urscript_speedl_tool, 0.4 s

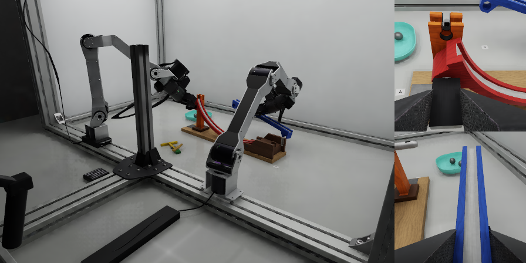R 258 389 1238, -50 52 69, 82 3 57, 28. L -27 358 1250, 53 66 54, 72 0 -70, 26. Camera 500, 0 36 93, 100 0 0

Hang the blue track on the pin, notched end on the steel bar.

speedl(in_tool([0.047, -0.045, 0.070, 0.18, 0.03, -0.11]), a=5) # right
rq_move(255) # right
speedl(in_tool([0.000, 0.000, 0.000, 0.00, 0.00, 0.00]), a=5) # left
rq_move(255) # left
